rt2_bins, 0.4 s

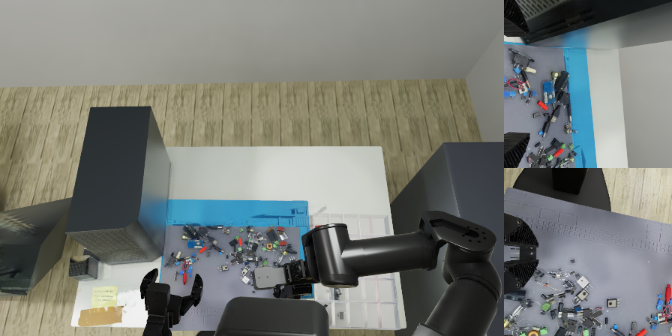R 224 -42 90, -4 30 -95, 99 12 0, 15. L 275 235 107, 82 -10 -57, -14 -99 -2, 105. Camera 50 21 1263, 42 0 -91, -2 -100 -1

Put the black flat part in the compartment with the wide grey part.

0 116 93 132 122 128 118 237 128 128 128 128 128 128 0
